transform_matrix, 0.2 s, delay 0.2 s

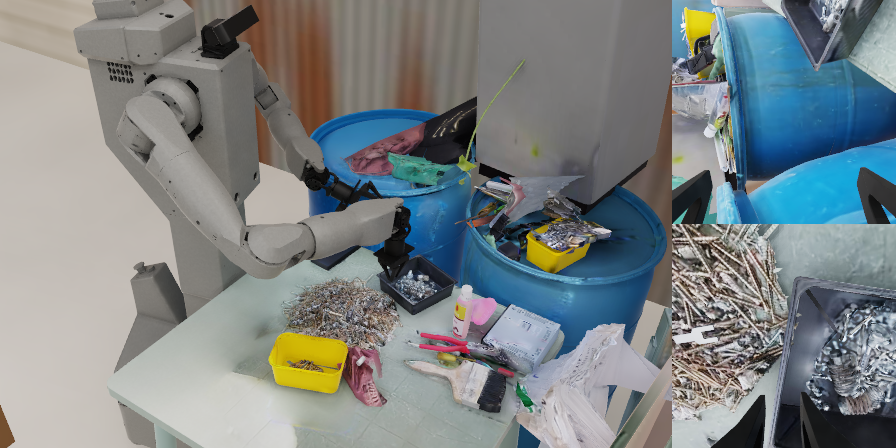R 565 45 94, 0 0 -100, 42 91 0, 22. L 444 252 163, 93 0 -37, -37 1 -93, 89. Camera 949 -1442 1317, -29 77 -56, 94 35 0
right matrix: -0.909 0.416 0.002 0.565 0.416 0.909 0.002 0.045 -0.001 0.003 -1.000 0.094; gripper: 0.022
left matrix: -0.002 -0.372 0.928 0.444 -1.000 0.005 0.000 0.252 -0.005 -0.928 -0.372 0.163; gripper: 0.089

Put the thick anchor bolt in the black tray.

right matrix: -0.956 0.293 0.002 0.534 0.293 0.956 0.004 -0.001 0.000 0.005 -1.000 0.097; gripper: 0.026
